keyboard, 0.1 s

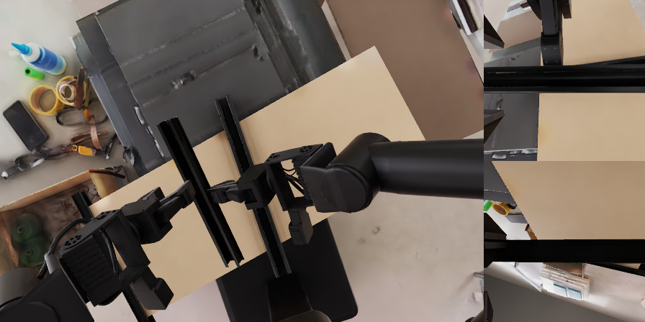R -64 732 -70, -84 51 -20, -39 -82 -42, 3. L -135 665 -61, 36 83 42, -86 48 -20, 65. Camera 910, -2 100 -1, 100 2 0

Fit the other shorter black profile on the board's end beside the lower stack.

R> d20 f10 w15 i2 l4 x3
